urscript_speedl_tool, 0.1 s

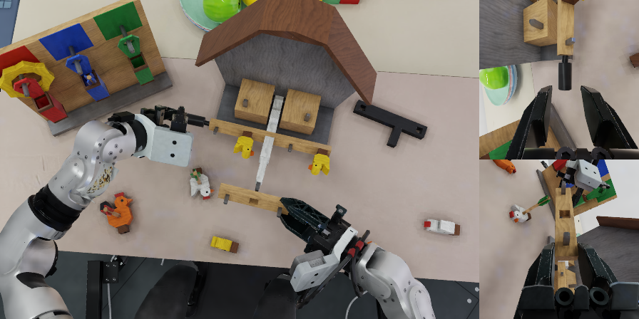R 68 674 90, -78 23 59, 14 -85 51, 22. L -99 722 236, 53 74 41, -19 57 -80, 31. Camera 820, 0 97 24, 100 0 0

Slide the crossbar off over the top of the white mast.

speedl(in_tool([0.004, -0.005, -0.004, -0.02, -0.01, 0.05]), a=5) # right
rq_move(255) # right
speedl(in_tool([0.000, 0.000, 0.000, 0.00, 0.00, 0.00]), a=5) # left
rq_move(155) # left
